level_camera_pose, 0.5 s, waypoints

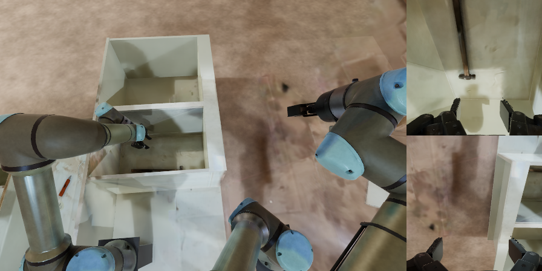R 300 538 336, -5 90 44, -100 -1 -9, 88. L -315 1080 474, 50 85 -16, 9 13 99, 55. Camera 1402, -1 90 43, 100 1 0
R575635334495590544400499491088 L421770368550585484509513599055

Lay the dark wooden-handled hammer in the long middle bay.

L430814355565573477522511597056
